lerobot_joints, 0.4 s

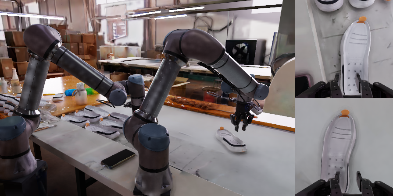R joints 36 -61 94 -124 -89 108, 482 -738 74, 0 0 -100, 32 -95 0, 40. L joints 19 -70 108 -134 -86 62, 330 -193 77, 8 -7 -99, 74 -67 11, 39. Camera -723 -403 572, 95 16 -27, 17 -99 0
{"right_j1.pos": 36.2, "right_j2.pos": -61.0, "right_j3.pos": 94.3, "right_j4.pos": -123.6, "right_j5.pos": -89.5, "right_j6.pos": 108.2, "right_grip.pos": 45, "left_j1.pos": 18.9, "left_j2.pos": -70.0, "left_j3.pos": 108.2, "left_j4.pos": -133.7, "left_j5.pos": -86.4, "left_j6.pos": 62.1, "left_grip.pos": 45}

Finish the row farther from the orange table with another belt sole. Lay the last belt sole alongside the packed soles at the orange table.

{"right_j1.pos": 36.2, "right_j2.pos": -56.3, "right_j3.pos": 96.9, "right_j4.pos": -130.8, "right_j5.pos": -89.5, "right_j6.pos": 108.2, "right_grip.pos": 46, "left_j1.pos": 18.9, "left_j2.pos": -64.5, "left_j3.pos": 111.0, "left_j4.pos": -141.7, "left_j5.pos": -86.4, "left_j6.pos": 62.1, "left_grip.pos": 46}
